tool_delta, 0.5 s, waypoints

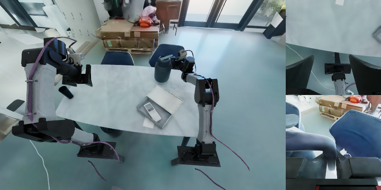R 232 588 767, -41 2 91, 91 -2 41, 17. L -351 428 393, 0 88 48, 100 1 -3, 87. Camera 744, -4 81 58, 100 4 0

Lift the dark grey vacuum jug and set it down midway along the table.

R537461520488499500483 L500500500
